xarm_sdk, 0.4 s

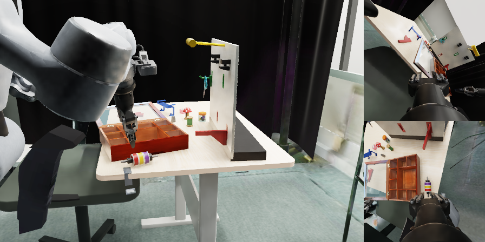R 338 124 79, 9 28 -96, 23 -94 -25, 29. L 201 468 68, 89 -18 -41, 24 -57 78, 43. Camera 350 -734 406, 15 94 -30, 99 -15 0
right.set_servo_cartesian([337.8, 124.3, 78.8, -165.4, -8.5, 11.5])
right.set_gripper_position(270)
left.set_servo_cartesian([201.4, 467.9, 68.2, 117.8, -27.9, 64.7])
left.set_gripper_position(410)

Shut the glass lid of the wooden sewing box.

right.set_servo_cartesian([393.2, 123.3, 114.8, -160.8, -9.2, 12.7])
right.set_gripper_position(223)
left.set_servo_cartesian([215.9, 424.3, 147.4, 132.2, -46.8, 44.3])
left.set_gripper_position(320)
